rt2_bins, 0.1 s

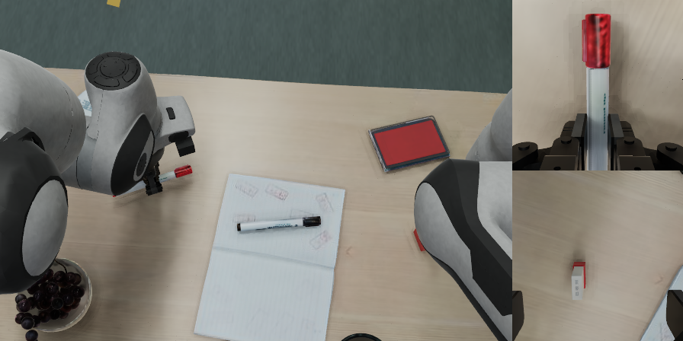R 360 -254 245, 0 0 -100, -37 93 0, 85. L 463 219 41, 1 0 -100, -89 -45 -1, 13. Camera 21 -21 1037, 43 6 -90, 13 -99 0

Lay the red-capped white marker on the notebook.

0 128 128 128 128 128 128 0 121 117 130 128 128 125 255
